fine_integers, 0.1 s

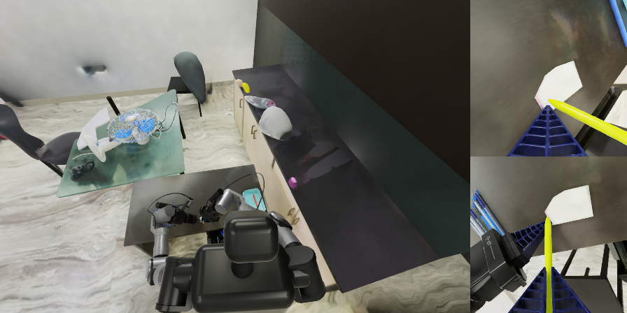R 337 192 94, 4 50 -87, -38 -80 -48, 8. L 373 226 14, 20 -62 -76, -43 -75 50, 0. Camera -101 28 1259, 62 -4 -78, -6 -100 0
33669,19229,9392,-25695,5164,772,825,37297,22644,1356,24445,-4785,4401,0

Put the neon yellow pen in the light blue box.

34236,18834,9274,-25784,5137,539,0,37298,22641,1350,24444,-4788,4403,0
